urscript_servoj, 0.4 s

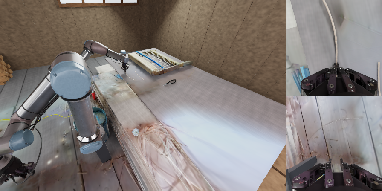R joints 264 -97 135 -126 -90 99, -360 -374 193, 3 0 -100, -97 25 -3, 32. L joints 108 -34 68 -124 -90 124, 699 645 32, -1 0 -100, 96 -28 -1, 3. Camera 60 -872 919, 41 64 -65, 84 -54 0
servoj([4.6019, -1.6963, 2.3599, -2.2054, -1.5650, 1.7199]) # right
rq_move(161) # right
servoj([1.8801, -0.5906, 1.1821, -2.1681, -1.5647, 2.1726]) # left
rq_move(246) # left

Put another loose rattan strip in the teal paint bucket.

rq_move(162) # right
servoj([1.8648, -0.7108, 1.2219, -2.0885, -1.5651, 2.2335]) # left
rq_move(255) # left
